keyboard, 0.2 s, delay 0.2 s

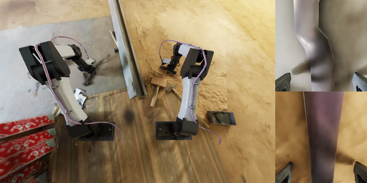R 314 664 434, 5 100 -5, 50 2 87, 72. L -402 640 384, 0 100 2, 93 0 -36, 72. Camera 655, 2 95 31, 100 -2 0

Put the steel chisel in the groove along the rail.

R> a1 x1 L> x1
